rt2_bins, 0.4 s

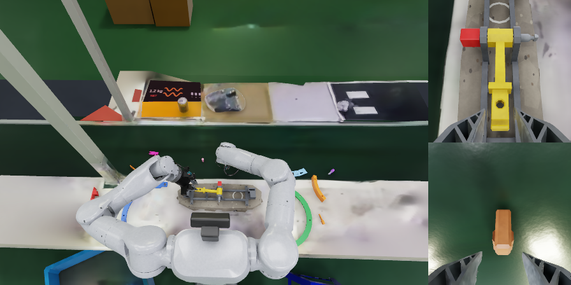R 571 -77 65, 45 -11 -89, 24 97 0, 33. L 351 102 139, 0 -54 -84, -100 0 0, 25. Camera -124 -32 1317, 53 4 -85, 3 -100 -2

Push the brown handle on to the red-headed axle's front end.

0 131 128 122 128 128 128 156 128 128 128 128 128 128 177
